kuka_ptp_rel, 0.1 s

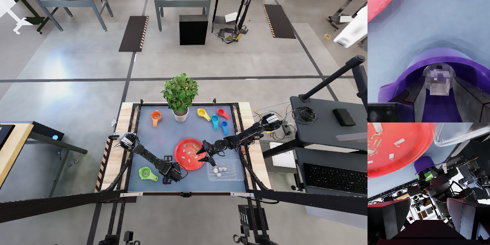R joints 20 84 28 34 0 26, -140 -83 141, -32 87 -38, -90 -15 41, 52. L joints -34 124 87 -55 -2 -33, -211 131 19, 4 0 -100, -100 0 -4, 26. Camera -301 19 1035, 43 0 -90, 0 -100 0

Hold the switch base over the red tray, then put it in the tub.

L: PTP_REL {A1 0.00, A2 0.02, A3 0.14, A4 -0.09, A5 0.03, A6 -0.01}
L: GRIP(0.0)
